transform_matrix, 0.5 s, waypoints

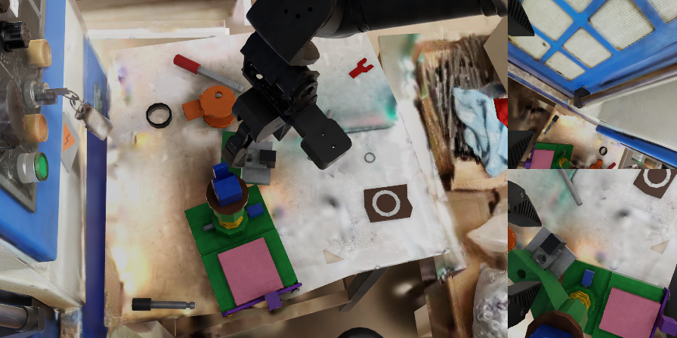R 444 -249 134, 9 3 -100, 10 99 4, 69. L 265 234 528, 54 -9 -84, -16 -99 0, 108. Camera 169 35 1039, 26 -26 -93, -71 -71 0
right matrix: -0.990 0.105 0.089 0.444 0.108 0.994 0.033 -0.249 -0.085 0.043 -0.995 0.134; gripper: 0.069
left matrix: 0.829 -0.161 0.536 0.265 -0.134 -0.987 -0.090 0.234 0.543 0.003 -0.840 0.528; gripper: 0.108

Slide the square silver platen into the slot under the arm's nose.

right matrix: -0.888 0.459 0.034 0.447 0.459 0.888 0.009 -0.247 -0.026 0.023 -0.999 0.123; gripper: 0.090
